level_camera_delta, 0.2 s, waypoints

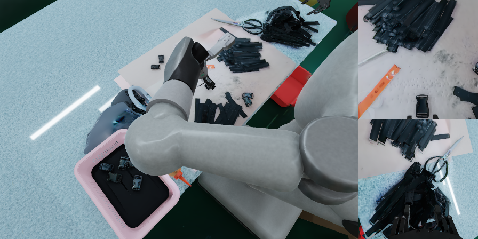R 547 623 786, -58 81 6, -42 -37 83, 45. L 115 746 491, 30 91 27, 67 0 -74, 39. Camera 795, 0 92 39, 100 0 0

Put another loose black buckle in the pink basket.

R500500500500500500501 L520526514499506499501
